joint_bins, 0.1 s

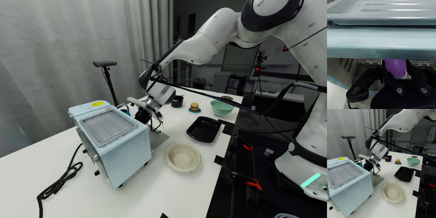R joints -12 43 26 -102 68 137 49, 662 279 97, 14 85 -50, 99 -17 0, 52. Camera 294 504 451, 49 -74 -46, -85 -53 -3

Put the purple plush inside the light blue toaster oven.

129 129 128 129 128 129 128 36
